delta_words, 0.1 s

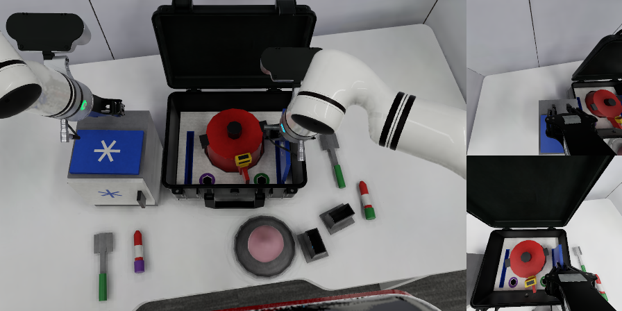R 101 692 360, 0 94 34, 100 0 0, 8. L -225 614 369, 0 91 43, 100 0 1, 36. Camera 827, 0 91 42, 100 0 0

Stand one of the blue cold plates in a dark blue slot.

R left 2 down 4 near 1 tipaway 0 close 8 L left 2 tipaway 0 open 1
